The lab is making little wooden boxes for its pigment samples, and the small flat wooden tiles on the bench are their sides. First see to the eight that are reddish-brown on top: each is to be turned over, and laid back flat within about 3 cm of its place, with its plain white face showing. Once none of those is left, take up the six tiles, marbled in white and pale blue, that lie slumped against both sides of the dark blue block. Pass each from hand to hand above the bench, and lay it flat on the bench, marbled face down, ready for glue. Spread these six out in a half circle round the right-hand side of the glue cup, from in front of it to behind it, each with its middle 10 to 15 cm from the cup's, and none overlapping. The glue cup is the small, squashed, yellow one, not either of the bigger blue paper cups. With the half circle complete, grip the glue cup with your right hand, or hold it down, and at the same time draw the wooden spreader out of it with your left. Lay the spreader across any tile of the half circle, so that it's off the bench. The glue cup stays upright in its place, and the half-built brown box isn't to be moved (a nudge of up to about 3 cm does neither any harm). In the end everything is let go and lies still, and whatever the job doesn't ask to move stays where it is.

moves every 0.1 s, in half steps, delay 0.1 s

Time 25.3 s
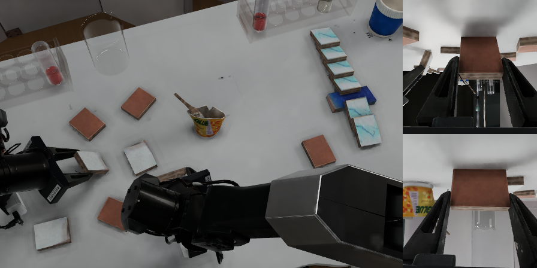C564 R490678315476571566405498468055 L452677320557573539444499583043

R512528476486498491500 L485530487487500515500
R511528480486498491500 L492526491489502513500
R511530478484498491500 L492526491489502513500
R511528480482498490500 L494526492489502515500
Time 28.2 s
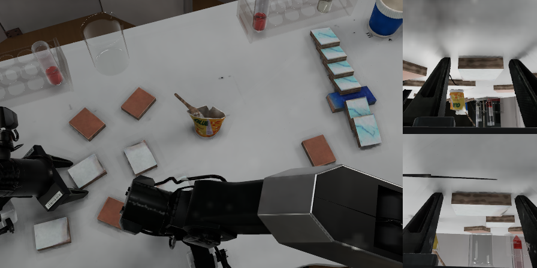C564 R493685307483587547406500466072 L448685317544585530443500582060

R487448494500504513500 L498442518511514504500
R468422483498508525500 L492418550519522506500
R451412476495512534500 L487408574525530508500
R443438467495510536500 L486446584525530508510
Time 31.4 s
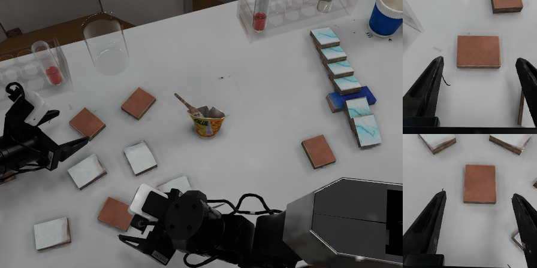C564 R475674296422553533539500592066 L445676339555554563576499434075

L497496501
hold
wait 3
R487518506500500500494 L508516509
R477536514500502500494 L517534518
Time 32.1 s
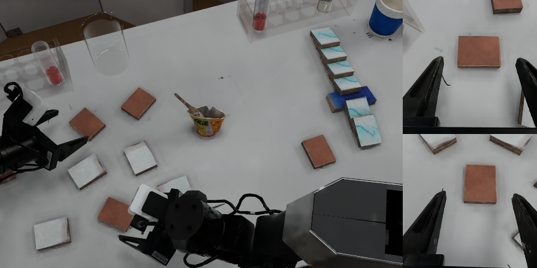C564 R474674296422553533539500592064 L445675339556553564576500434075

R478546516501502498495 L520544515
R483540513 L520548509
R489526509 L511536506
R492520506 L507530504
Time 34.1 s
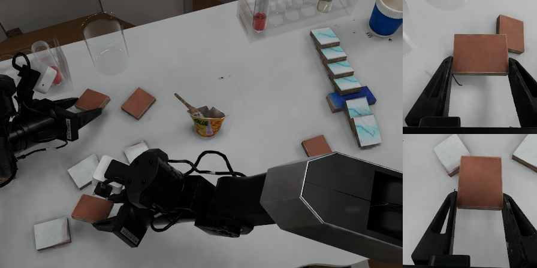C564 R462673298421561509528523593042 L452675350556553564583471452055

R489490503494498500490 L507494511496496494490
R493494502454522500490 L504494506472472470490
R498498499416546500490 L501498503446446445490
R499498504407554495490 L500498500440438439490
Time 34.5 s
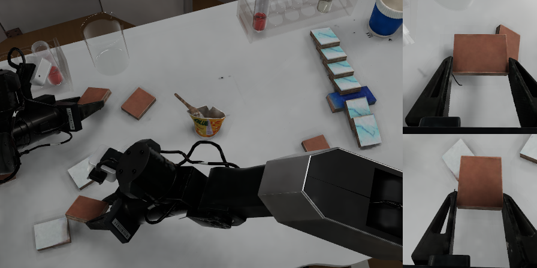C564 R461672298422562501537546581042 L453675351554554564582450473055

R499498504406554493490 L501494503442436439490
R497496503407556489490 L501490503444434440490
R499498504408556485490 L501490503444434440490
R499498504409556481490 L501492503446434440490
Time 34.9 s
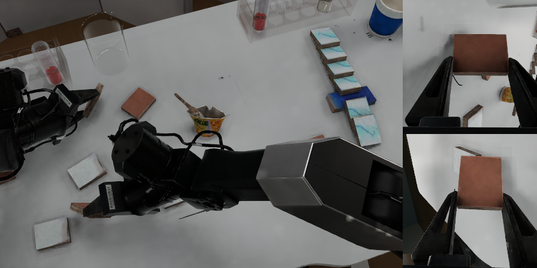C564 R461672297424564487563577512042 L452676351549560564547420539054

R499500504411556478490 L502496501448432441490
R497498503412556474490 L504498499448430439490
R497498501412556472490 L504498499448430439490
R497498503414556468490 L502498501450428440490
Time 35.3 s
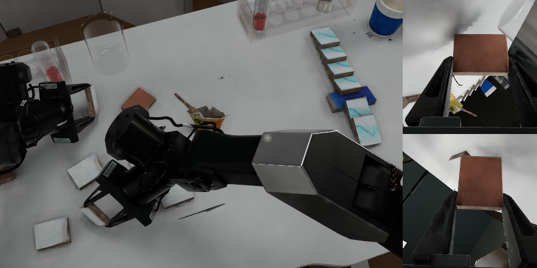C564 R461672297428565475564547439042 L452675351544564563480439576054

R499500504415554464490 L502496501452426440490
R498500506452530480490 L502496501454426441490
R498500506489508496490 L501496503456424442490
L501494504476458469490
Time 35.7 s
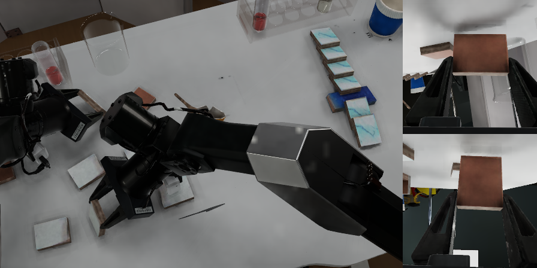C564 R461672298432564465546500411042 L452676351537569562416497554054

R498496499 L501494503496492494490
L499496502
hold
hold
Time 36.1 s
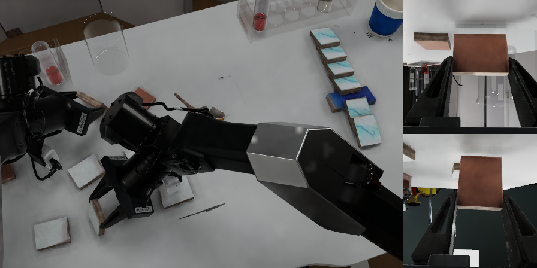C564 R461672298431564465545500411042 L453675351537570561414501551054

R501510498500500500508 L498510499500500500508
R502522501 L496522499
R515526505502500494500 L491526489
R524520510504500493500 L486528477497500501500
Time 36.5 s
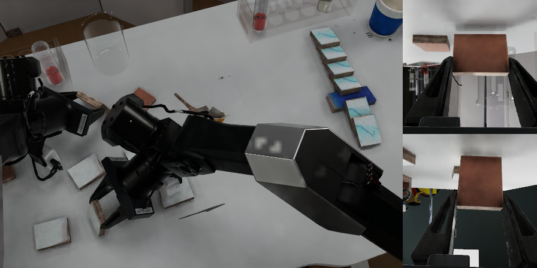C564 R461674298431564465546501411043 L453677351537570562414500552055

R529520516506500489500 L483520474492500504500
R532522519507502485500 L481522469487500506500
R532530519506504481500 L479524466483498507500
R532534519507504477500 L477528465479498508500
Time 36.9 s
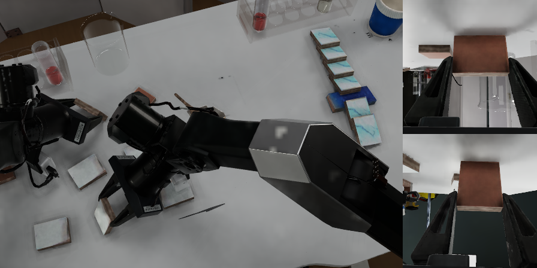C564 R465675299434568467546502411043 L451678348536571560415498553055

R521528513506502483500 L483528474484498505500
R517530512507502485500 L485530476483496507500
R517534512507502483500 L485532474480498508500
R518534510508502482500 L485534474478498510500
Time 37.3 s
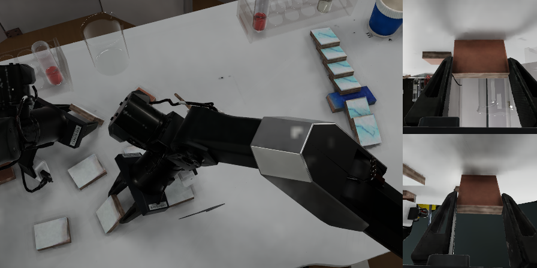C564 R469677301441575471546501411043 L449678345532577555415498552055

R513530506504500487500 L490532480484498505500
R511530506504500487500 L492534480484498505500
R511532506505500485500 L490534478481498507500
R511532506507500483500 L490534478480500508500
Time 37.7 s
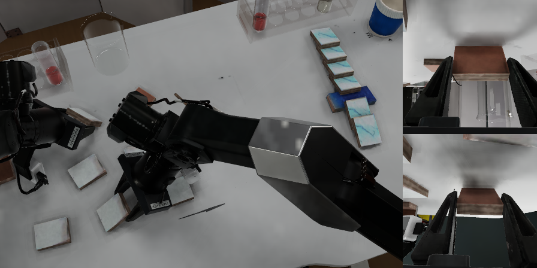C564 R470680303446580473546501411043 L448679344530581551415499552055

R509528505507500485500 L490534480480500508500
R506522502505500491500 L493532483486498506500
R504516499 L494528486491498503500
R505514497 L495526488491498501500
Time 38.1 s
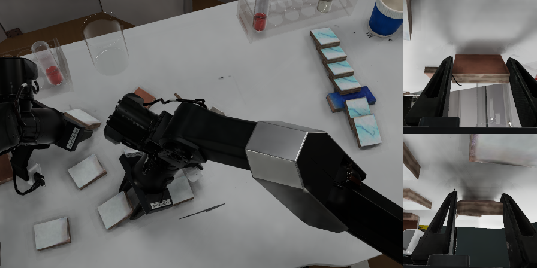C564 R471682304451583476545501411043 L446681342527585546414499552055

R503510497 L497524491493500502500
R503508499 L497522491494500500500
R503508499 L497520491494500500500
R503508497 L499516491
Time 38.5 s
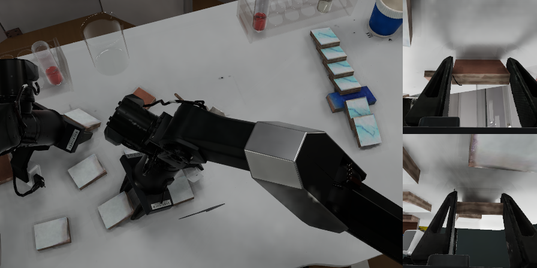C564 R471683304451584476545501411043 L446682342526585545414499552055

R501506498 L500512494
R501506498 L499508496
R501504498 L501504498
hold
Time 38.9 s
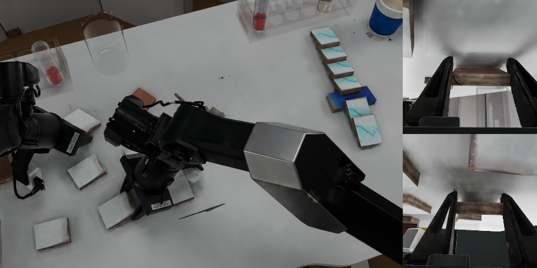C564 R472684304451584476545501411043 L446684341526586543414500551055

L502496501
L501494503
L501494503
L502494501
L501494503
L501494503
L501496503
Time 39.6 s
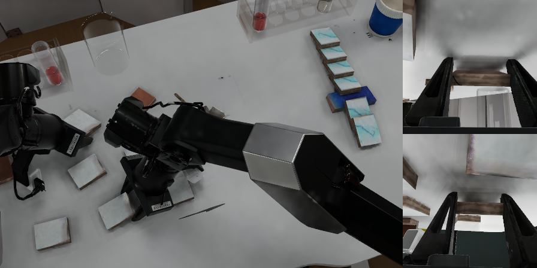C564 R472684304452584476545501411043 L446685340526587542414501552055

L501496503
L501496503
L499496504
hold
R500500500500500500517 L499496502502500501519
R500500500500500500517 L499498502502500501519
R499498502500500500510 L499500502500500500511
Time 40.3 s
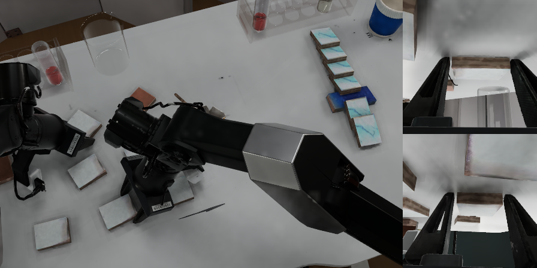C564 R472685303452585476545500411058 L446685340526587542414500552072

R497496501
hold
hold
R518476504 L506474502501502503500
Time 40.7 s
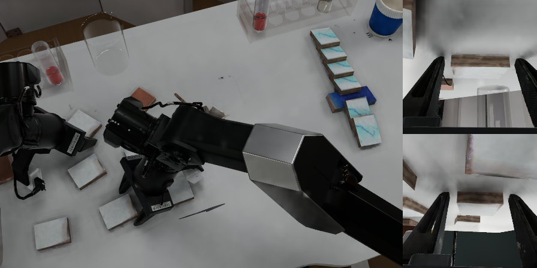C564 R472684304452585476545500411059 L446684341526587543414500552073

R535454507 L513446504503506503500
R555448511508502501500 L529434514505510504500
R565454519516502503500 L540434519506512506500
R577466516519502500500 L545444517506514506500
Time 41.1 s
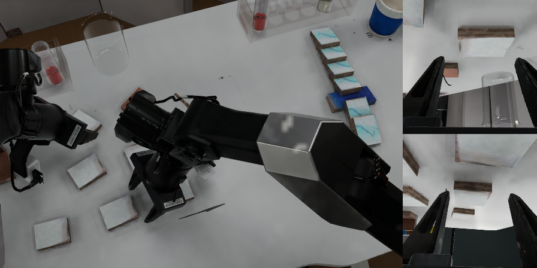C564 R479679304453586479546503411059 L449676341526587542417498555073

R551478510511502499500 L532464512505510504500
R551482510511500499500 L530482512505508504500
R562488516517500499500 L537494514503510505500
R579484517520502498500 L548496515503514505500
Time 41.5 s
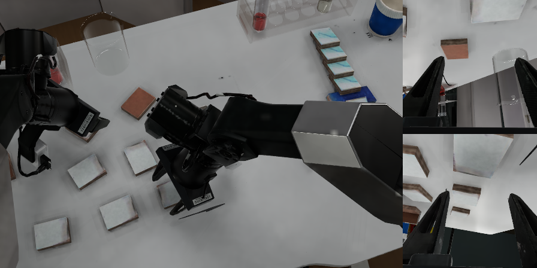C564 R489675306453587488547513413059 L456669344526586544421493560073

R553482511513502500500 L538500512503510505500
R553486511513502498500 L527508509503510505493
R564492516518500497500 L525518508503512505493
R579490517520500498500 L527524509503512505500
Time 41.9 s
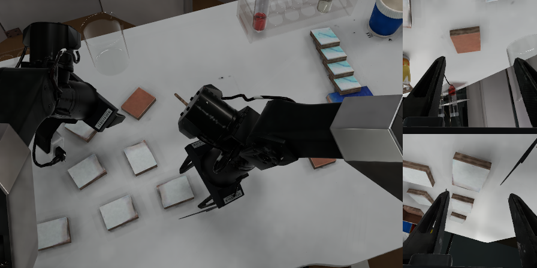C564 R501674308454589498547522415059 L463669346526586543426489566069

R555488513513502500500 L521518507503508505500
R556492510513502498500 L515516507503508505500
R565494514518500497500 L511518506504510506500
R579494515518500495500 L513524506504512506500
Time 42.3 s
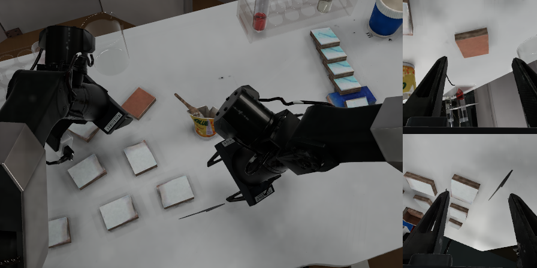C564 R515673311456589509549532419059 L466673348526586544432484571067

R555492513513502498500 L510520501501508503500
R555494511513502498500 L504512499511528512500
R565496514518500497500 L502504501525552521500
R579496515518502495500 L500500500529558522500
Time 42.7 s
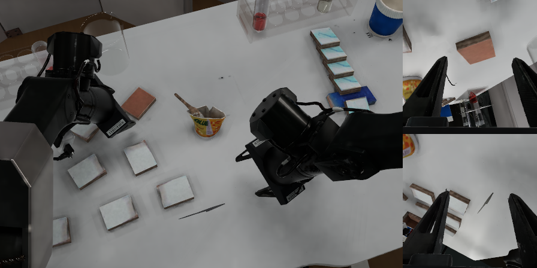C564 R525672313458589517550539423059 L468676348527585545446475581067

R555494511513502498500 L498496499518536514500
R555496511513502498500 L496498499518534516500
R565498514518502495500 L498498499526550523500
R579500515519504493500 L498498499530556524500
